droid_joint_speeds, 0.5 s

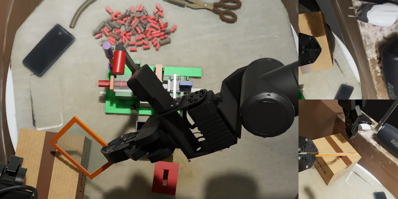R joints -107 -45 134 -137 -125 3 -11, 252 60 220, -1 75 -66, 61 -52 -60, 4. L joints -28 79 -83 -157 106 -56 80, 269 264 173, 39 12 -91, 82 -50 29, 0. Camera 176 -3 1005, 20 -4 -98, -20 -98 0

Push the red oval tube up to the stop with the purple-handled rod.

[-0.46, 0.11, 0.04, 0.18, 0.08, 0.64, 0.11, 1.00, 0.00, 0.00, 0.00, 0.00, 0.00, 0.00, 0.00, 1.00]
